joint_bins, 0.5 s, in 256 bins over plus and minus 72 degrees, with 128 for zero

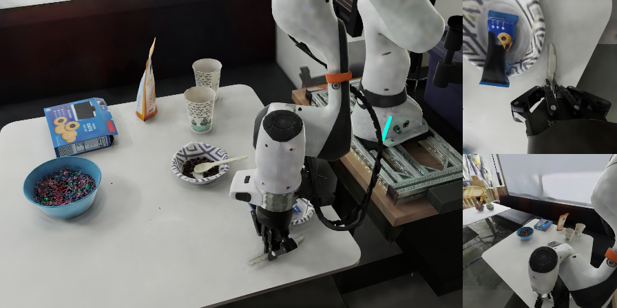R joints 3 32 31 -126 -35 151 47, 435 319 13, 0 0 -100, -23 97 0, 12. Camera 737 934 852, -25 -73 -64, -95 32 1

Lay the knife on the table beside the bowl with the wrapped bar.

129 128 127 128 128 128 128 81
